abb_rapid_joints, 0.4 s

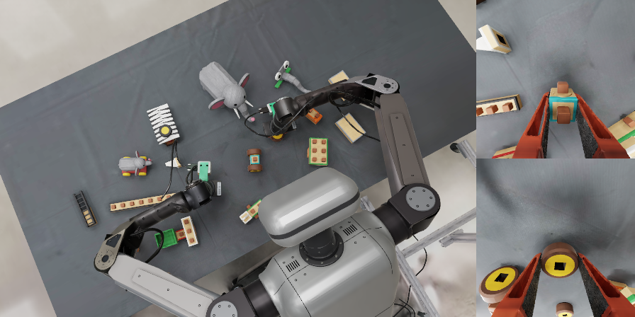R joints 20 148 -69 -23 -85 95, 390 -153 31, 1 2 -100, -26 -97 -2, 51. L joints -16 140 -48 39 83 -63, 346 157 55, 20 -13 -97, -51 -86 1, 31. Camera 151 139 1281, 18 -10 -98, -49 -87 0
T_ROB_R: MoveAbsJ [19.7,147.6,-69.1,-22.6,-84.6,94.6], vmax, fine, tool0;
T_ROB_R: g_MoveTo 50.9;
T_ROB_L: MoveAbsJ [-16.3,139.8,-47.6,38.6,83.3,-62.8], vmax, fine, tool0;
T_ROB_L: g_MoveTo 31.0;

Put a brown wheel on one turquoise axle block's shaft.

T_ROB_R: MoveAbsJ [23.2,145.6,-64.7,-20.8,-84.2,94.4], vmax, fine, tool0;
T_ROB_R: g_MoveTo 38.6;
T_ROB_L: MoveAbsJ [-15.7,136.3,-42.2,44.7,80.7,-63.0], vmax, fine, tool0;
T_ROB_L: g_MoveTo 18.7;
